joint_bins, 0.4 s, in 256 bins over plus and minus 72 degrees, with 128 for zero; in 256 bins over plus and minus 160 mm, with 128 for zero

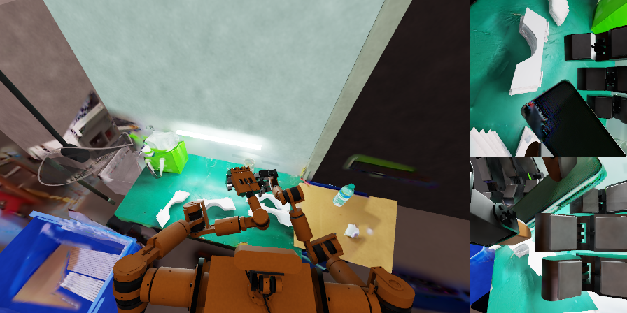R joints 143 -103 -111 -70 -9 81 95, 595 15 209, -17 98 -4, 9 5 99, 0, tips -139 -62 120, -126 -84 109, -68 -78 92, -50 -105 80. L joints -143 -114 -17 67 47 -103 118, 537 57 210, -15 7 -99, 34 94 2, 36, tips -133 49 137, -154 124 120, -116 137 116, -75 146 111. Camera -74 73 1258, 63 4 -78, 8 -100 1

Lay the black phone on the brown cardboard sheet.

128 128 128 128 128 128 128 18 131 129 130 129 128 133 114 112 144 115 112 144 128 128 128 128 128 128 128 70 128 128 128 129 127 125 128 127 126 127 129 128
